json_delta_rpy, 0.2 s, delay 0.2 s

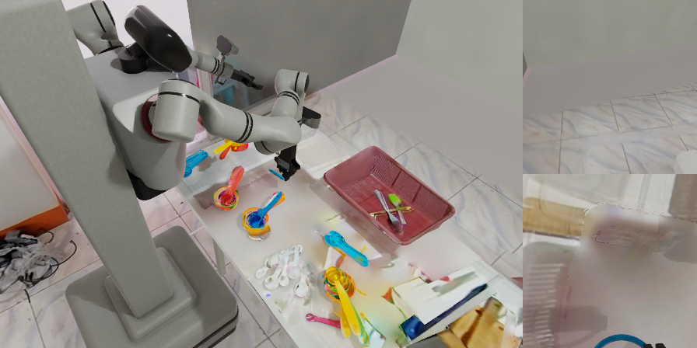R 328 -194 79, -12 -10 -99, 14 -99 9, 4. L 521 240 129, 80 -11 -59, -14 -99 -1, 63. Camera -220 -798 966, 41 55 -73, 80 -60 0

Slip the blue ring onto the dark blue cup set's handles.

{"right": {"position": {"x": 2.8, "y": -8.6, "z": -4.0}, "rotation": {"roll": -1.4, "pitch": 0.1, "yaw": -1.0}, "grip": 0.00}}
